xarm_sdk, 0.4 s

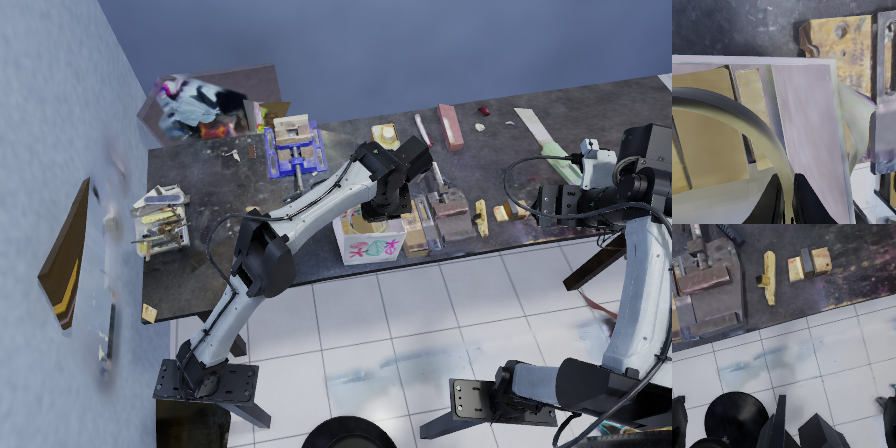R 275 -350 311, 48 3 -88, 0 -100 -3, 98. L 356 -55 141, 23 -14 -96, 15 -97 17, 7. Camera -142 26 927, 51 3 -86, 7 -100 0
right.set_servo_cartesian([274.6, -350.4, 311.1, -178.0, -28.6, -1.0])
right.set_gripper_position(849)
left.set_servo_cartesian([355.7, -55.4, 141.1, 169.8, -11.9, 10.7])
left.set_gripper_position(62)

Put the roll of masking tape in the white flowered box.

right.set_servo_cartesian([274.9, -350.4, 311.2, -178.0, -28.6, -1.0])
right.set_gripper_position(850)
left.set_servo_cartesian([357.2, -49.8, 111.1, 171.2, -8.4, 9.8])
left.set_gripper_position(0)
